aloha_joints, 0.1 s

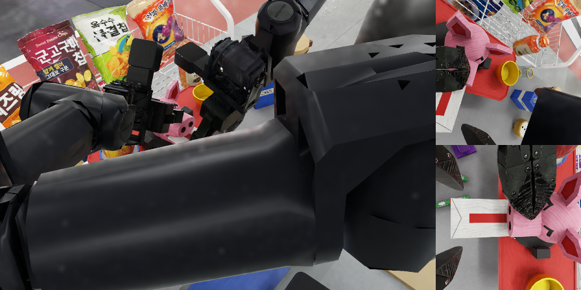R joints -84 -32 110 -121 -147 -11 -74, 367 -31 116, 25 -2 -97, -5 -100 1, 86. L joints -86 47 -108 -107 72 18 -7, 460 -25 169, 24 -74 -63, -95 -31 -1, 0. Camera -13 426 726, 44 -55 -71, -78 -62 0
[-1.494, 0.815, -1.887, -1.865, 1.254, 0.319, -0.130, 0.00, -1.466, -0.557, 1.917, -2.113, -2.572, -0.189, -1.299, 0.92]

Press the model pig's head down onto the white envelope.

[-1.492, 0.811, -1.894, -1.863, 1.256, 0.331, -0.130, 0.00, -1.483, -0.569, 1.902, -2.153, -2.591, -0.194, -1.328, 0.92]
